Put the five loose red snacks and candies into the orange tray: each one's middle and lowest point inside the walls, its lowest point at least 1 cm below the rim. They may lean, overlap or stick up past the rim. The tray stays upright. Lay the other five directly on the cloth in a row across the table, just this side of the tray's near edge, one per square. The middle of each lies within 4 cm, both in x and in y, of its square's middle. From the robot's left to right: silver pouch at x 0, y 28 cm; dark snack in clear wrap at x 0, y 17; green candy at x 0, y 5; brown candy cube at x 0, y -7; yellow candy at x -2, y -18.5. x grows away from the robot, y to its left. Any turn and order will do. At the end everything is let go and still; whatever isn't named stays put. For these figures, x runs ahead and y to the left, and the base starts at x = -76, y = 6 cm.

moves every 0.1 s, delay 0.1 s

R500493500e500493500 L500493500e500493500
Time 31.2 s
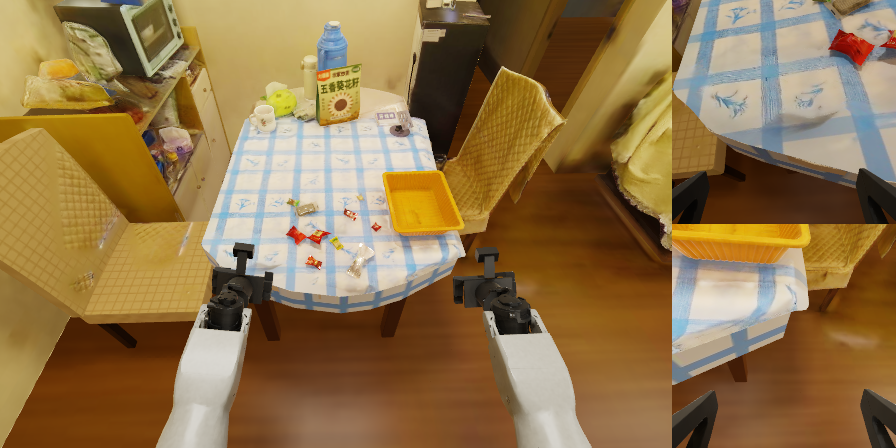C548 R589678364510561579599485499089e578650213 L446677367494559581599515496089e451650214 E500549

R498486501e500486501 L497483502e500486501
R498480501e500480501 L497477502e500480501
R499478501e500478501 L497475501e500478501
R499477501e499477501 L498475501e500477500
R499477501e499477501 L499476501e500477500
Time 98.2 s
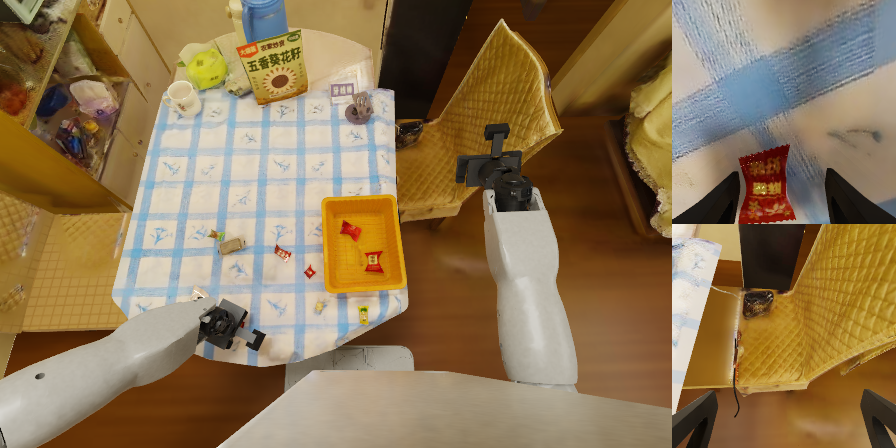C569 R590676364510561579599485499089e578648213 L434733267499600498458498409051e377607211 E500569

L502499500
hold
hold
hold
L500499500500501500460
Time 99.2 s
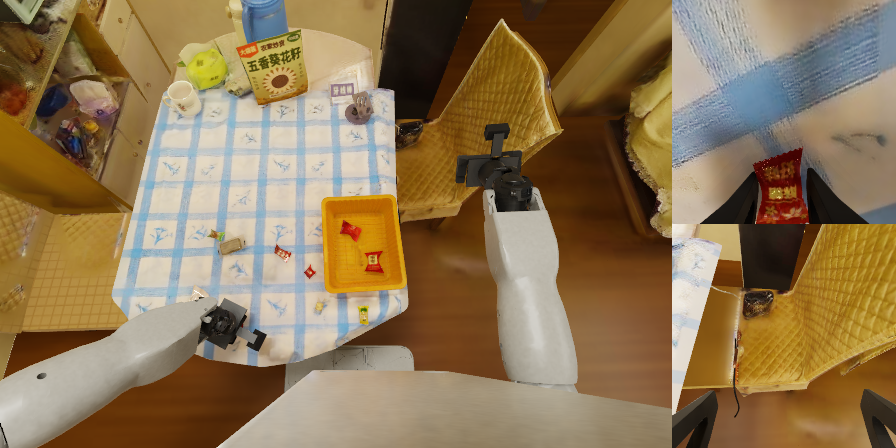C569 R590676364510561579599485499089e578648213 L435734268500600499457499410029e377607211 E500569

L500486500
L501474500
L508458505
L512449510
L533454521
L550462531
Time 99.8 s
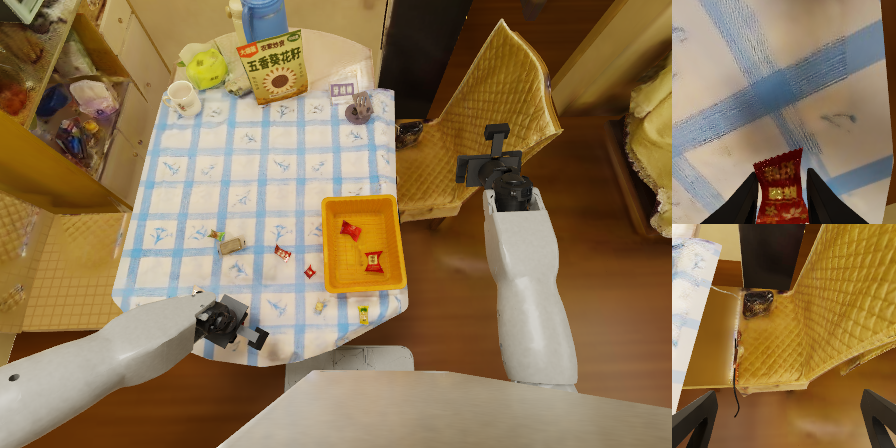C569 R589676364510561579599485499089e578648213 L440719268499600497457496410029e374603213 E500569

L563477538
L548488527502500498490
L547494523
L526496515
L537499520
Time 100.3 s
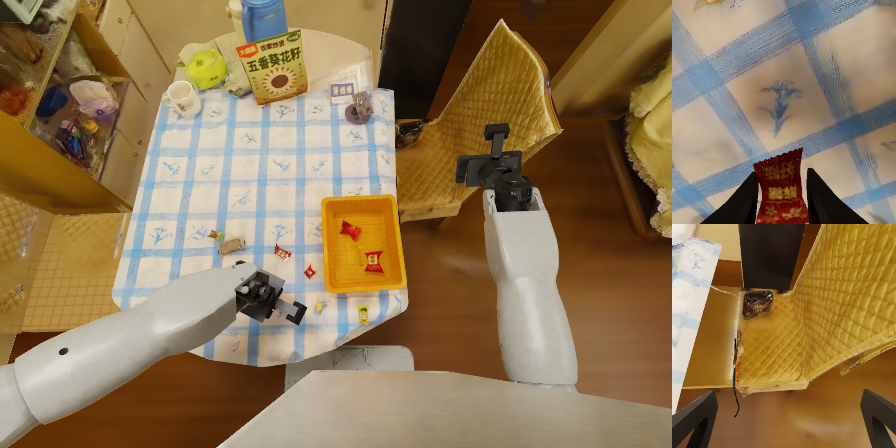C569 R589676364510561579599485499089e578648213 L463711281498600497457497410029e384615222 E500569

L531497518
L542497526
L532497519
L540497524
L532498518
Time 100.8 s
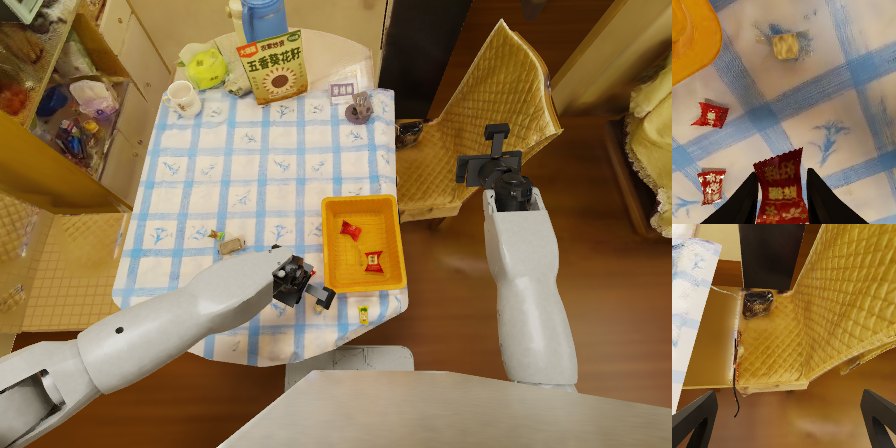C569 R589676364510561579599485499089e578648213 L479710290499600497457497410029e396624230 E500569

L541498523
L531497518
L540499523
L531500517
L540502522
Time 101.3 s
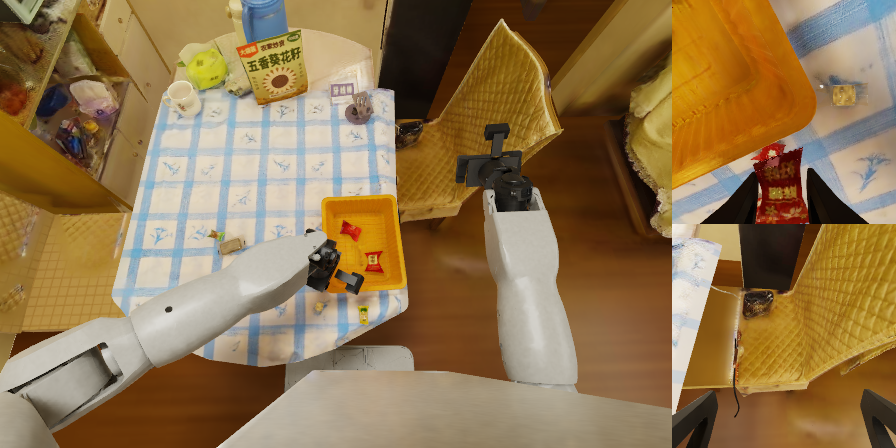C569 R589676364510561579599485499089e578648213 L494711298499600498457498410029e408631238 E500569

L533499516
L538509521
L543518523
L531516517
L520519507
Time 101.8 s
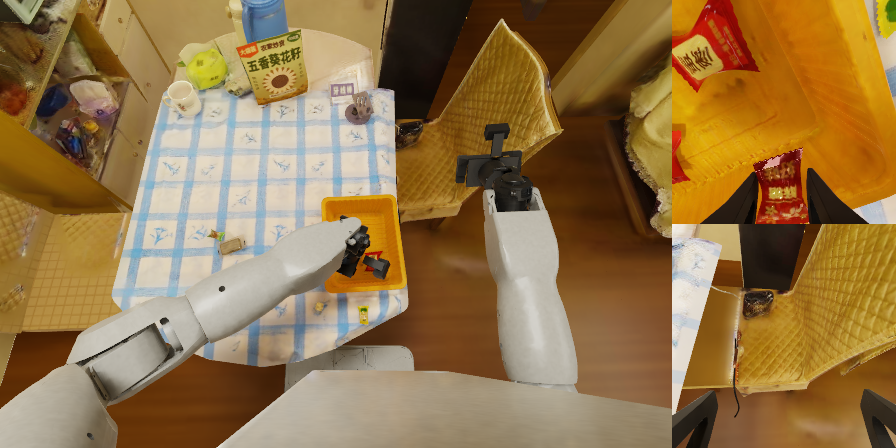C569 R590676364510561579599485499089e578648213 L510717307498600498458497409029e424636245 E500569

L505529502
L496535500
L497527497
L501517496e505501499
L504510497
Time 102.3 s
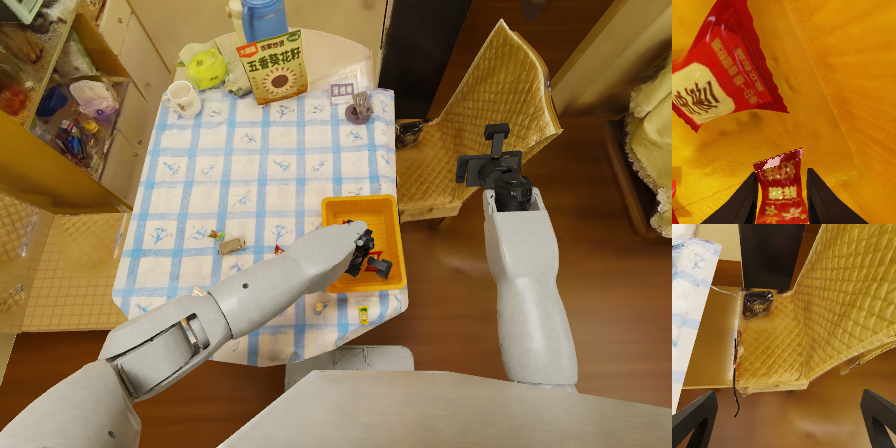C569 R589676364510561579599485499089e578648213 L512730309498600499458498409029e432639246 E500569

L502504498
hold
L500498502
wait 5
L500499500500500500514
L500499500500500500514
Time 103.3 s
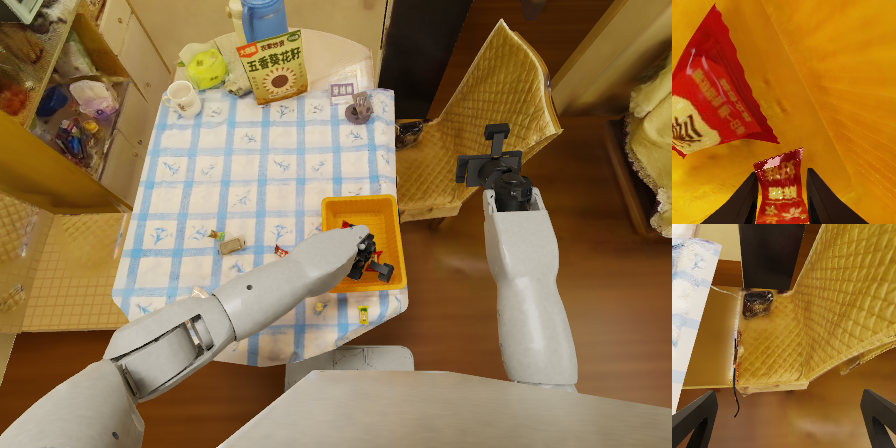C569 R589676364510561579599485499089e578648213 L513731308499600498457498410029e433639246 E500569

L500486500500499500513
L500474500
L489459503500495500500
L477452508501491500500
L455461512501488501500
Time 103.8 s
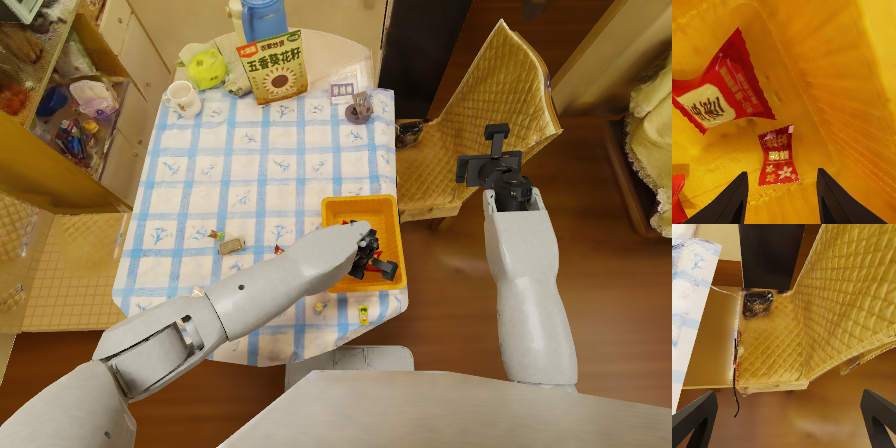C569 R589676364510561579599485499089e578648213 L513720307500600497460498408041e429638246 E500569

L442474512501489501500
L433489509500489502500
L431497506499489502500
L434502503499488502500
L436503503499489501500
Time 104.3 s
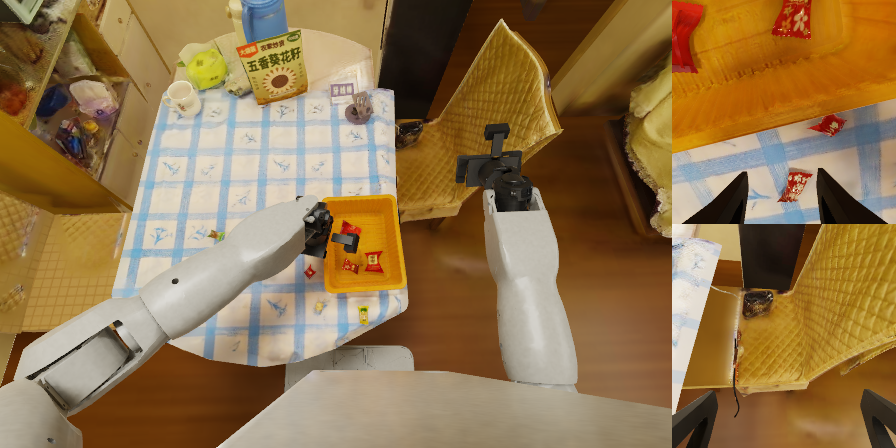C569 R589676364510561579599485499089e578648213 L483709316500600500481500402041e409630241 E500569

L436503504499489501500
L434502506499489501500
L435502506499489502500
L435504505499489502500
L436507505499490501500
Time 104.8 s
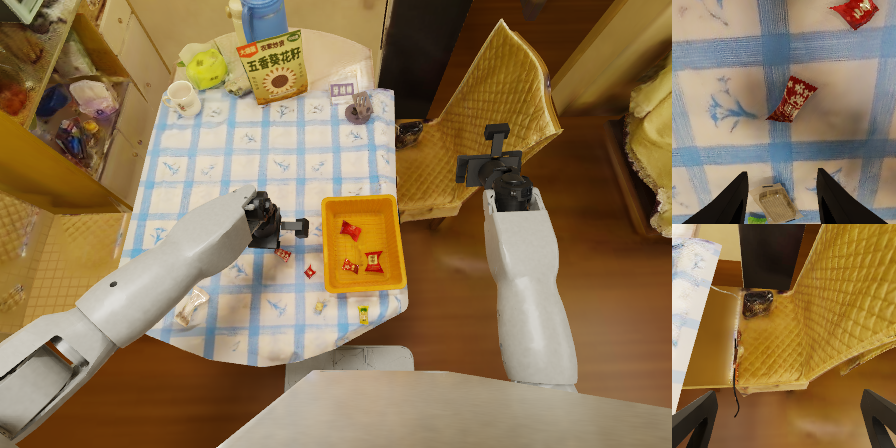C569 R590676364510561579599485499089e578648213 L457709321501600500499500400041e398624235 E500569

L436509505499490501500
L445513503499489501500
L455516502499489501500
L474519498498492501500
L488520496498495500500
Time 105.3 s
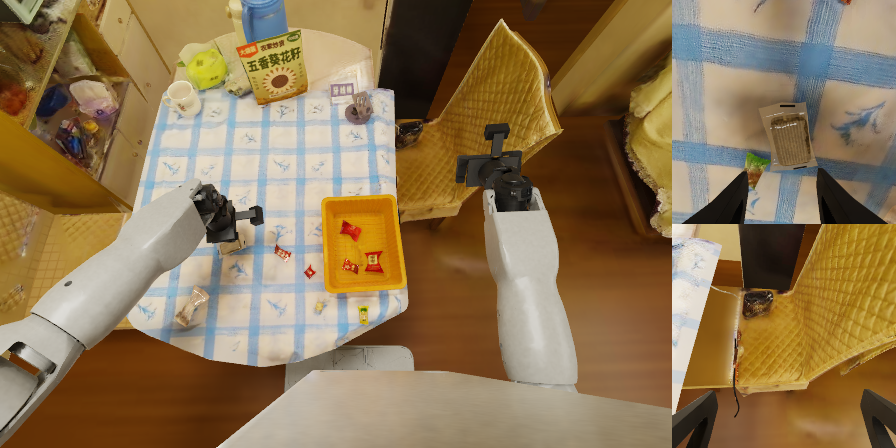C569 R590676364510561579599485499089e578648213 L428715326499600500519500402041e392621231 E500569

L499513496
L504505496
L502501498
hold
hold
